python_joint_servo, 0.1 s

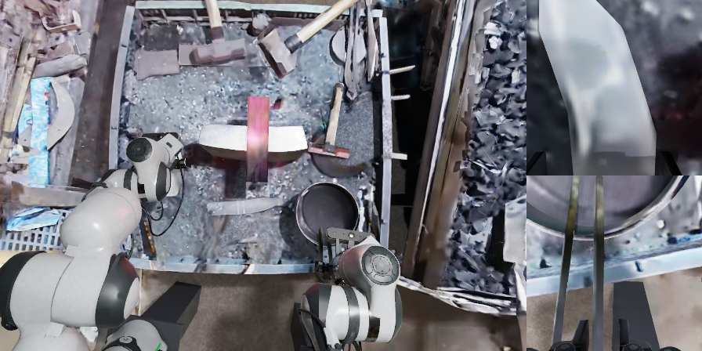R joints 1 -6 8 -153 4 132 4, 340 -240 253, -24 -1 -97, 3 -100 0, 26. L joints -4 53 7 -111 -13 161 -1, 568 344 2, -2 2 -100, 23 -97 -3, 86. Camera 506 -10 1160, 8 1 -100, 17 -99 0
right.servo_j([0.020, -0.112, 0.144, -2.672, 0.071, 2.308, 0.066])
right.gripper.move(0.026)
left.servo_j([-0.074, 0.921, 0.120, -1.934, -0.229, 2.806, -0.017])
left.gripper.move(0.086)

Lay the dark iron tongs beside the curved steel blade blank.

right.gripper.move(0.023)
left.servo_j([-0.075, 0.920, 0.118, -1.936, -0.229, 2.808, -0.017])
